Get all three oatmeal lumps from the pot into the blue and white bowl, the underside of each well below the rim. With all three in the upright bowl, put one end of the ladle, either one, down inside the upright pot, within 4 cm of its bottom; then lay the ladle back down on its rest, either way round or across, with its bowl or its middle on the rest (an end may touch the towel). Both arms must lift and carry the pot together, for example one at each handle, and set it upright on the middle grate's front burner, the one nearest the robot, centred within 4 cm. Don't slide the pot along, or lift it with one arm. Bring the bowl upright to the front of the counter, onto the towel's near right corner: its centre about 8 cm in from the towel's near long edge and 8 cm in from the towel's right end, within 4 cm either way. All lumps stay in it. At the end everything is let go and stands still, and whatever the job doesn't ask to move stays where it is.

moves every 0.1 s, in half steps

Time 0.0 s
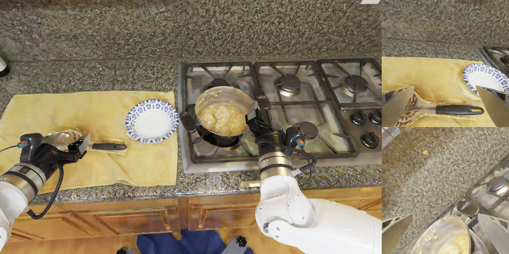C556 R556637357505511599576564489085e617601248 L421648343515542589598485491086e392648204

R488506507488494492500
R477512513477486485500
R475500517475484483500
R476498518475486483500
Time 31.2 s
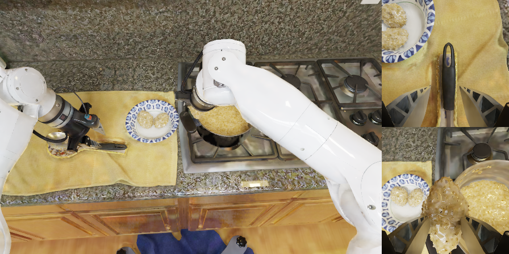C556 R506644366488588547599511507032e573588279 L434672349532594512490516402040e413607261

R420506505506500499490
R422504506506500499490
R425514508506500499490
R427522509507502500490
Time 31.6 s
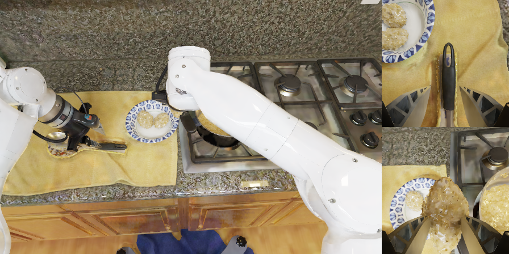C556 R491645368488585551599510506032e561590282 L434672349532594512490516402040e413607261

R429528506506502499490
R438544502501500496490e437534511
R447556504496500495490e436542510
R451562501492500494490
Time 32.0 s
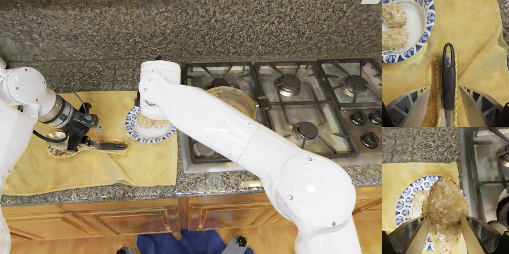C556 R481653369490585551600508505032e551595284 L434672349532594512490516402040e413607261

R461562501493500496490
R470568502493500496490
R480576501493500496490
R480572501493500496490
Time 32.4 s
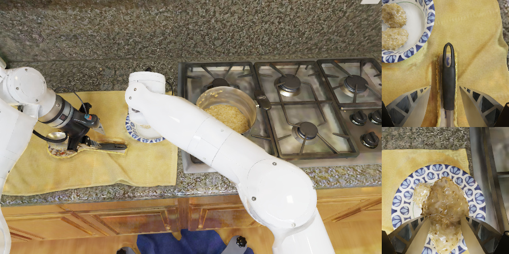C556 R474667370493588547600505505032e539602283 L434672349532594512490516402040e413607261

R483566501494500494490
R486554500494502494490
R489546498
R493536500
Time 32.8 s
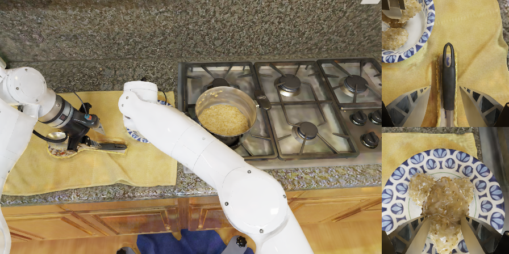C556 R472678370496590544600503504032e531608282 L434672349532594512490516402040e413607261

R496530499
R498518499
R498514499
R500514500
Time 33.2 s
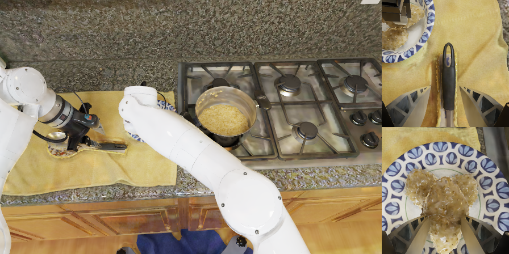C556 R471681370496590544600503504032e530610282 L434672349532594512490516402040e413607261

R500518500
R500518500
R500516500
R501514498
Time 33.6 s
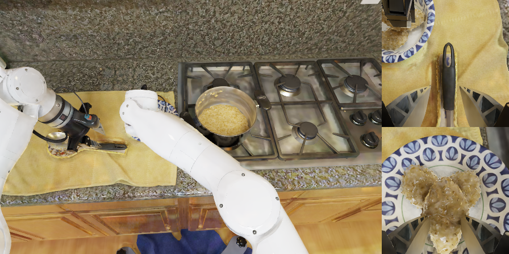C556 R471684370496590544600503504032e530611282 L434672349532594512490516402040e413607261

R501508498500500500521
R500504500500498500521
R502502501500500500517
hold
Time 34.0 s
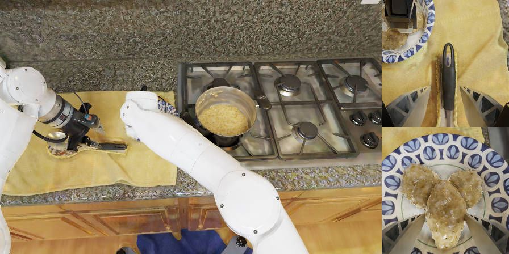C556 R471685370495589544600503505051e530611282 L434672349532594512490516402040e413607261

hold
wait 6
R500470500 L501524498500502500500
R501440498 L504546498500504500500
R497448501 L502540497
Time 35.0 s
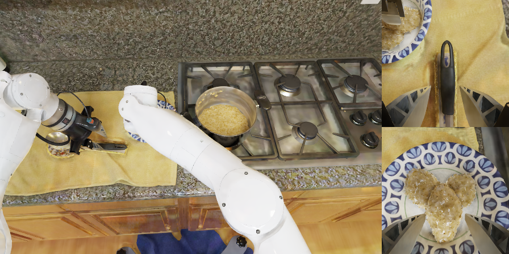C556 R472680369496590544600502504051e530609282 L434675349532594512489516402040e413608261

R503450495503498502500 L501528498
R510440485505498503500 L501524503e502494501
R514420486507500504500 L501532503e503496502
R508450491 L493524500
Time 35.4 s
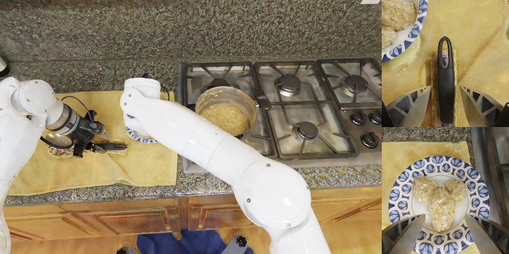C556 R474669367495588546600504504051e538603283 L435681349532594512489516402040e413609261

R499480497 L497510501500500500460
R498496499 L500502500500500500460
R498496499 L500502500500500500474
L500502500500500500475
R498496499 L500502500500500500475
R498496499
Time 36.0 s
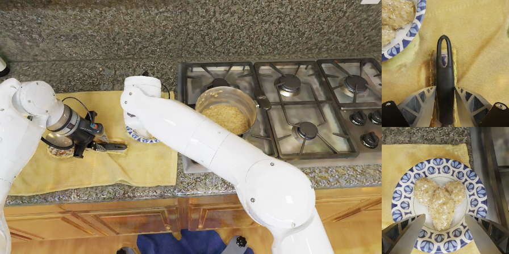C556 R474667367494588547600504504051e540601284 L434682349532594512488516402025e413609261

R506470492503498502500 L498488499
R513442484508498503500 L499474497
R517426482509500504500 L501464498
R509452487e531488501 L502474501
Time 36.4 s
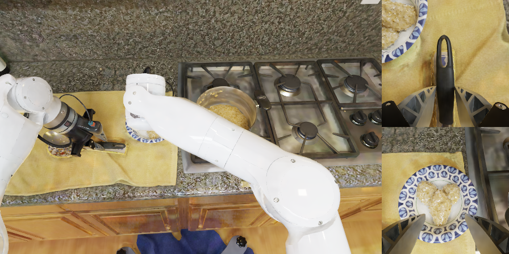C556 R476657364493586551600505504051e547597284 L434678348532594511488516402025e413606261

R509452487503498502500e527488499 L502454497e502464497
R512444482504498505500 L502428494e505452496
R509454489 L492438497
R504480498 L498470499
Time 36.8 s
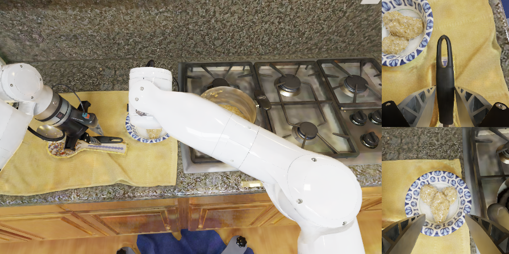C556 R478649362491585552600507505051e552594284 L434667347532594511488516402025e413601260

L501484498
L501482498
L502482501
L502482501e508476498
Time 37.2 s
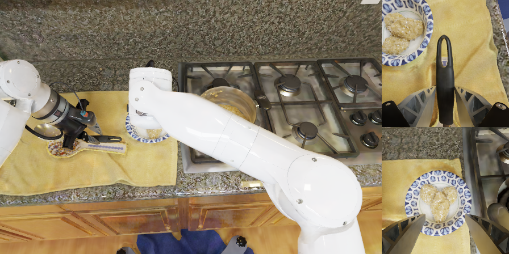C556 R478649362491585552600507505051e552594284 L434665347532594511488516402025e413600260

L502484501e508474498
L490494501
L494500501
hold
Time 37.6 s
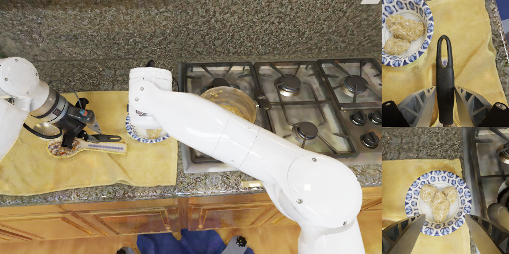C556 R478649362491585552600507505051e553594283 L434664347532594511488516402025e414596260

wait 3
R527494496501498498500 L526486508505506503490
R556486491 L551474514510514507490
R545488496 L542480509507512504490
R547492495501496498500 L542482509508512506490
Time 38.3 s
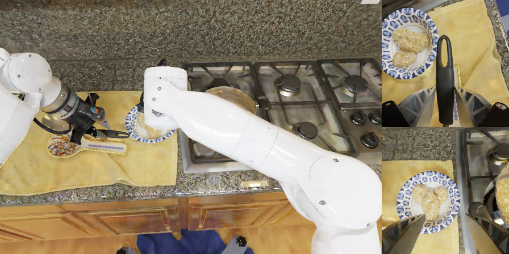C556 R486647360491585553600506507051e561593283 L442660349530594514481520404025e416593260

R558492488501494498500 L550476511512516508490
R577488493503496499500 L570468513513522509490e522462500
R548492496 L547480509508514506490e519468500
R548496493500496500500e548484482 L535484509507512507490
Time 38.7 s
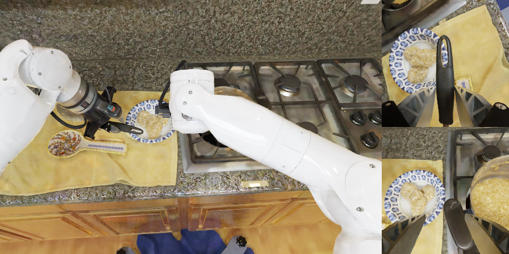C556 R497645359490584553599506510051e573593281 L452655352528594518470526408025e419588260

R558498488500494500500e561484476 L544482513511514509490
R579498492502496497500 L571470516513520509490
R551502495 L548480508508514506490
R549502494501496498500 L544484510508512506490
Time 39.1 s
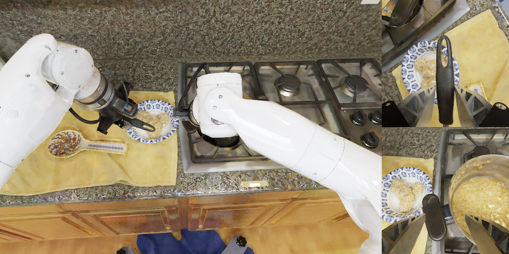C556 R508645357489584554599505513051e584591276 L462651354525594522459531414025e423585261

R562502490 L552482515512516508490
R578502491503496499500 L574476515514522507490e537472505
R548502493 L544482510509512504490e526476500
R550504493e540498472 L537488510507510507490
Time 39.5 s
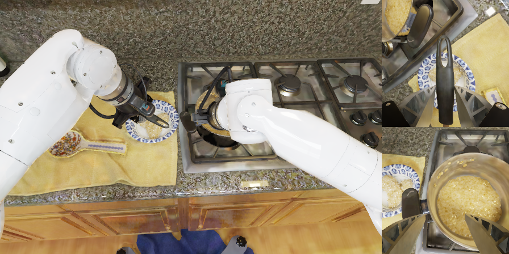C556 R520645355487583554599505516051e594593271 L473647357524593527449535422025e429581262

R560504489500496500500e548500464 L549490516511514509490
R580502491501496498500 L574482518513520509490
R552502494 L544486510509512504490
R549502494501498498500 L544488513509510504490
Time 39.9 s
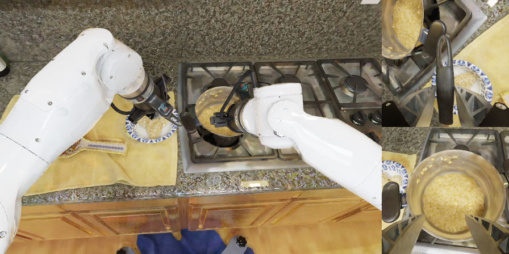C556 R531645354487583555598504518051e602594265 L483645359522592531440538430025e434580263

R558504488501494498500 L554490516510514507490
R576502490 L576490516512518508490
R549502494 L544492513509510504490
R548500493502496501500 L543494511509510504490
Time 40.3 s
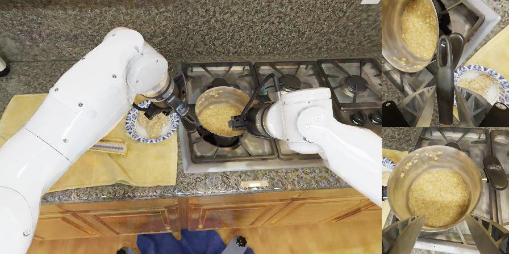C556 R543645352486582555598503521051e610597258 L495643363521591536432540439025e442579265

R558500488503492499500 L556492518510514507490
R579502490e538512450 L576492516512518508490
R548504493e521500468 L544494513509510504490
R550502493501498498500 L540498512509510504490
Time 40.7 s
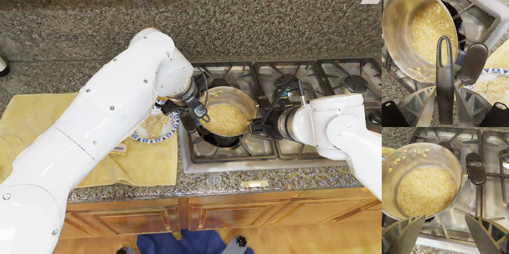C556 R554645350484582556597502524051e616599250 L506642366521589541425541449025e449579266

R560502489501494498500 L554500516512514508490
R579502490500496500500 L573504517513520509490
R548502493 L541504510507512504490
R552504494501500498500 L528518512507510504490
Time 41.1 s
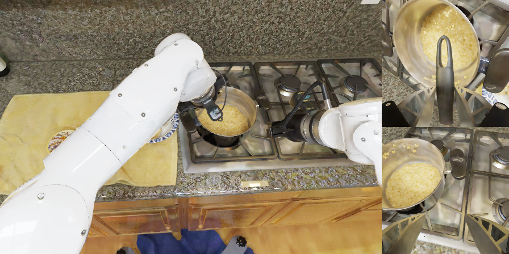C556 R565644349483581556596502527051e619601243 L517642368522587544418541460025e456580267

R562504490501496498500 L538532515510512507490
R583506487499498497500 L557548511511518509490
R559506491 L534532506506510506490
R545504494499500497500 L518538505505508503490
